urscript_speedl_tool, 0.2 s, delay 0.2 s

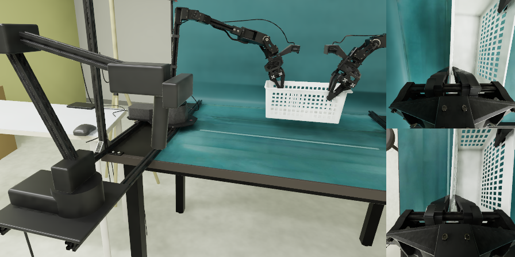R 495 223 958, -47 88 10, 24 2 97, 7. L 374 232 1128, 43 90 -11, -24 0 -97, 4. Camera 398, 0 35 94, 100 -1 0

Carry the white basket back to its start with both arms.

speedl(in_tool([-0.023, -0.127, 0.045, -0.01, 0.03, 0.02]), a=5) # right
rq_move(255) # right
speedl(in_tool([-0.024, 0.128, 0.048, 0.00, 0.00, 0.00]), a=5) # left
rq_move(255) # left
